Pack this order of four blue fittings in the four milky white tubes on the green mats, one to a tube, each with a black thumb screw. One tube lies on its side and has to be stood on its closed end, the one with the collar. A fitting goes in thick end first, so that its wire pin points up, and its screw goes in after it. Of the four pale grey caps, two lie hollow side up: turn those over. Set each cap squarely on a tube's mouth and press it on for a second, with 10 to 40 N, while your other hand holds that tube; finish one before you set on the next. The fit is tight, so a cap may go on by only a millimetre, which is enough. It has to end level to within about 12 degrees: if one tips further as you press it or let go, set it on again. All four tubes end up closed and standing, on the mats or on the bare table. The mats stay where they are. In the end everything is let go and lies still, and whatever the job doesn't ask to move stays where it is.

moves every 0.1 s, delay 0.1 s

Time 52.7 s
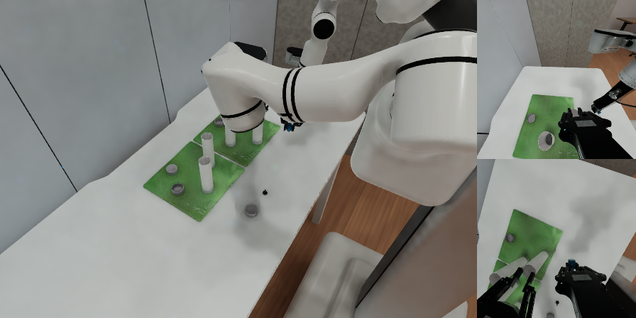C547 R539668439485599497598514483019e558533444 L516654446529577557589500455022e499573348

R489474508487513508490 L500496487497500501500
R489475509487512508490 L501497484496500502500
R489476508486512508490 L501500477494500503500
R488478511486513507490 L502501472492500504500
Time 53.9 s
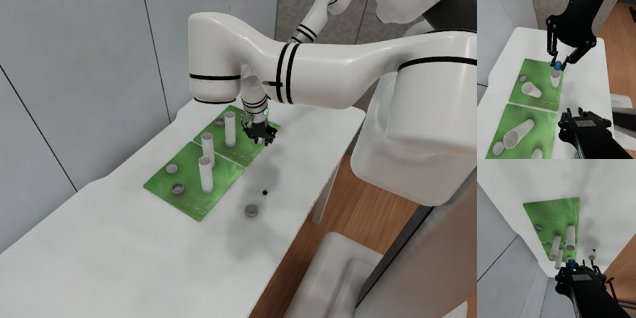C547 R514644442442571460571520432019e600548479 L517661414513595528593498464026e492558344

R478510501484511506490 L504514466488500506500
R478511499485511506490 L505514467488500505500e504508506
R489509497490507503490 L503508480493500502500e501513499
R489507496491506503490 L504508484495500501500
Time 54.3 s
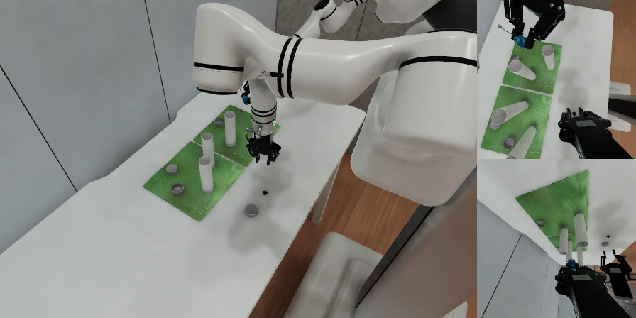C547 R504645443430557457559512420019e604565478 L517666401505599513594499467026e494557347

R483504499490507506490 L503510483494499503500
R486507498490506504490 L504511481493500503500
R490509495491505502490 L503508488495500502500e503513500
R487505496494504503490 L501506491497500501500e502515496
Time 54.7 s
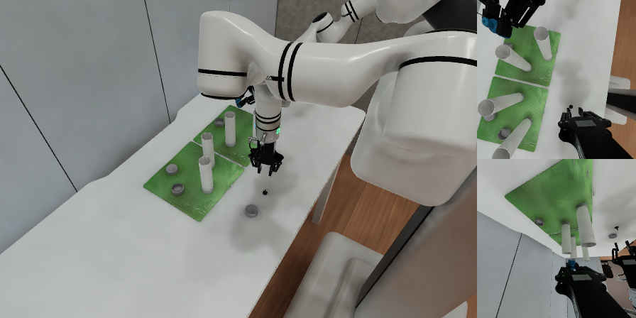C547 R498647443423547457551506414019e604575475 L518670395502600506595500468026e495560348

R490506496495503503490 L503505493498499500500
R492505497495503502490 L503504495
R493504497495503501490 L503503495498500500500
R496502497497501501490 L502502496
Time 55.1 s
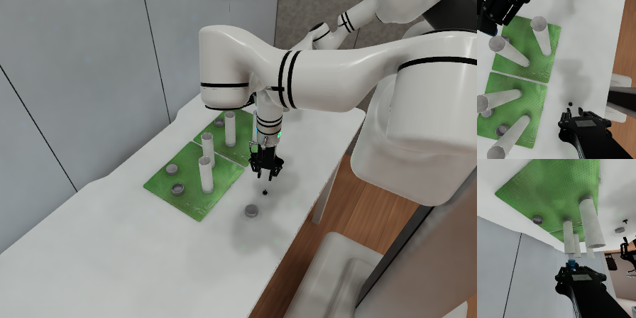C547 R494649443419541458547502412019e602581471 L518672392501600503595500469026e495564347

R496503497498501501490 L502503496498500501500e502510498
R495504498 L502505495e503513498
R494504497498501501490 L503506495498500500500
R496502498 L502503497
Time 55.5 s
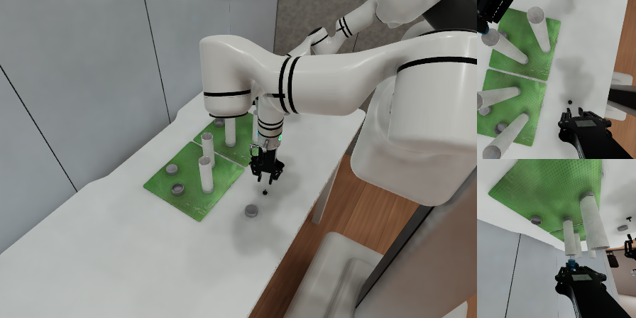C547 R492650442418539458546500411019e601583469 L518674391500600501595500469026e496566347

R498500498 L502501499
hold
hold
L502500499
L502500499
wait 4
R500503500 L501506501
R500506499 L501513502
